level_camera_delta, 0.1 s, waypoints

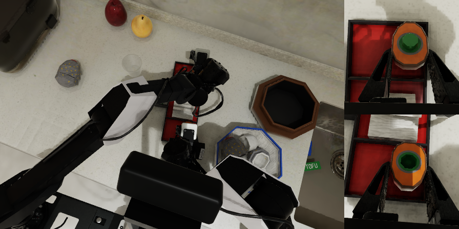R 53 752 155, 12 63 77, 99 1 -16, 40. L 88 749 354, 9 74 66, 99 1 -15, 40. Camera 781, 1 96 28, 100 -1 0

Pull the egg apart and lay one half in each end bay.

R502502500500500500507 L500500501500500500506
